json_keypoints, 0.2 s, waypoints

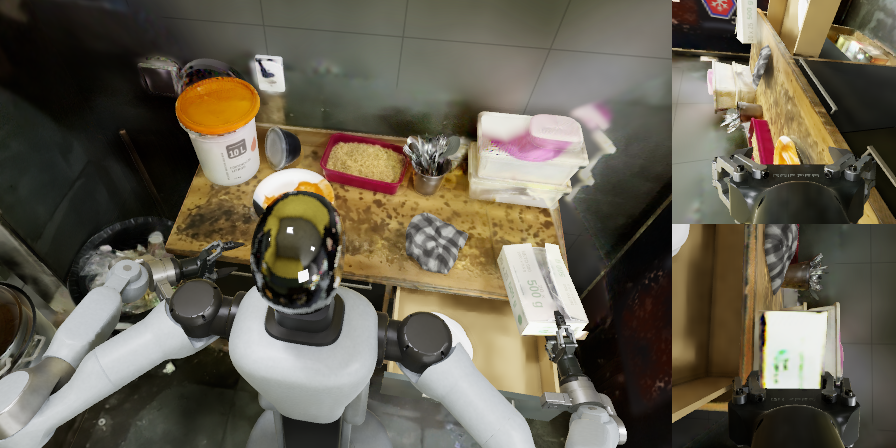R 252 -583 73, 98 18 -9, 9 2 100, 66. L 270 252 130, 59 -71 -38, -24 29 -93, 99. Camera -360 -113 1205, 58 10 -81, 16 -99 0
{"right": {"points": [134.9, -604.5, 83.8, 248.5, -583.8, 29.7, 256.4, -582.5, 115.6]}, "left": {"points": [198.6, 337.8, 175.4, 255.2, 269.4, 75.1, 283.9, 235.0, 185.2]}}

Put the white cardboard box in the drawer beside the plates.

{"right": {"points": [120.1, -596.6, 86.9, 234.9, -577.5, 49.7, 240.3, -576.6, 95.2]}, "left": {"points": [198.6, 337.7, 175.4, 255.0, 269.5, 74.7, 284.0, 234.8, 185.5]}}
